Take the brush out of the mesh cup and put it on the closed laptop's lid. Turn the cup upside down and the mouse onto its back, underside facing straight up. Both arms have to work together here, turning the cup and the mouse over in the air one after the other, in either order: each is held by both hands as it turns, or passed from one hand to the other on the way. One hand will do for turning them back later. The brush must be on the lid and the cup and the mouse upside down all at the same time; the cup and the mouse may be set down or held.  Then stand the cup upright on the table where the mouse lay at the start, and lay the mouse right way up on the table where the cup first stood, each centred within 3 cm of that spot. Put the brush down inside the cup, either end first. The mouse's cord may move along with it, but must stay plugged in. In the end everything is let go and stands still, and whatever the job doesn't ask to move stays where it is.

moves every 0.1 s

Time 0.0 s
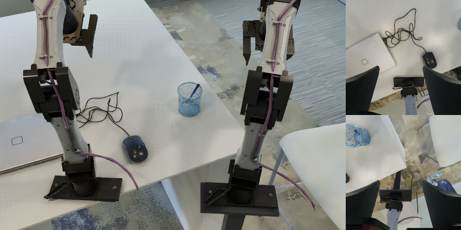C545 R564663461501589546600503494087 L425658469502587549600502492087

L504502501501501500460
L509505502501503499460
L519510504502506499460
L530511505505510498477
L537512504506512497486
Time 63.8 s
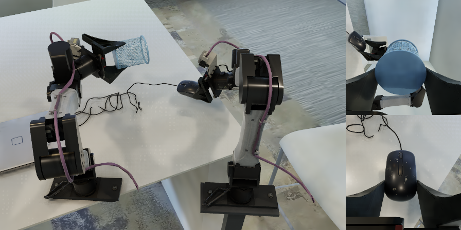C545 R520716492419539543544492590062 L461663471565503576503400501080

R492534486489496507490 L502502493498501498490
R492530486491496507490 L502502493
R491527487492495507490 L502502495
R491527486492495507490 L502503497
R491526485492495507490 L501503499
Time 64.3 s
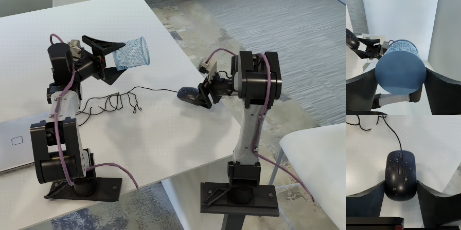C545 R520723492419540543545495589062 L461663470566502575501400502080

R491523485492495507490
R491523485492495507490
R491523485493495507490
R491520485493495507490
R490519484492495507490
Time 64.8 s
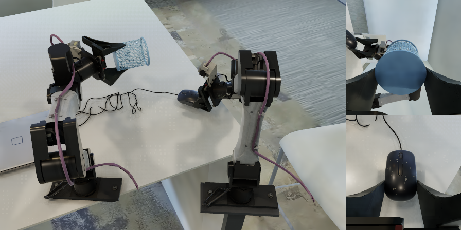C545 R521726492419540543545495589062 L461663470566503575501400502080

R490517485493495507490
R490516485493495507490
R490516484492495506490
R490515485492495506490
R490515485492495506490
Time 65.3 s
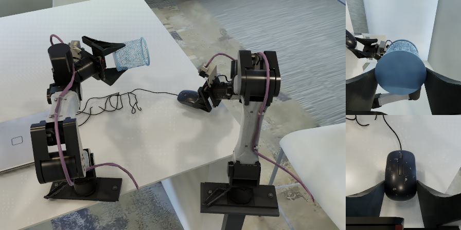C545 R520727492419539543545495589062 L461663470566503575501400502080

R490515485492495506490
R491511486494496506490
R493505490496496505490
R495500495498497503490
R497499499
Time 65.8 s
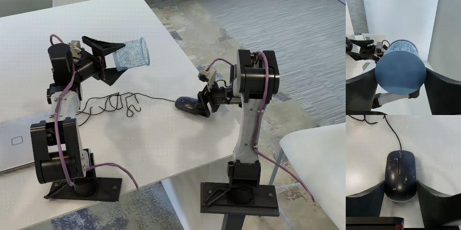C545 R518731488415538537542503591062 L461663470566503575501400502080

R498499501
R500499502
R500499502
R500499503
R500499502
R501499503
R501499503
R501498503
R501498503
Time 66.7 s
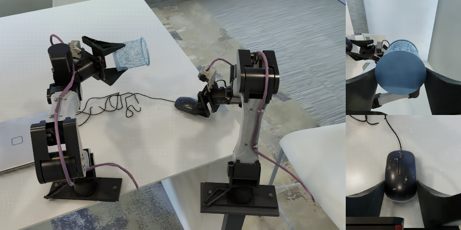C545 R518731488415538537541504591062 L461663470566503575501400502080

R501499502
hold
hold
hold
R500498500501500500525
R500496500500500500525
